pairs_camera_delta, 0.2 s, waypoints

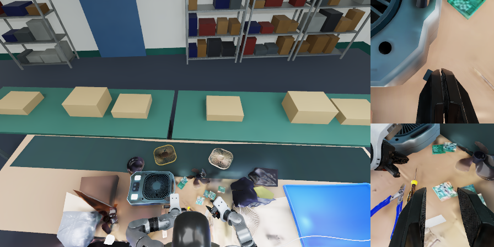R 124 414 885, -61 -10 78, 70 -53 48, 30. L -55 461 1022, -3 -3 100, 100 -7 3, 0. Camera 1081, -2 -67 -74

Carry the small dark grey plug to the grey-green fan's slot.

R: position x=+0 y=+0 z=+0 rotation rx=-0.1 ry=+0.1 rz=+0.0 grip=-1 | L: position x=-1 y=+4 z=+1 rotation rx=+0.2 ry=+0.0 rz=-0.1
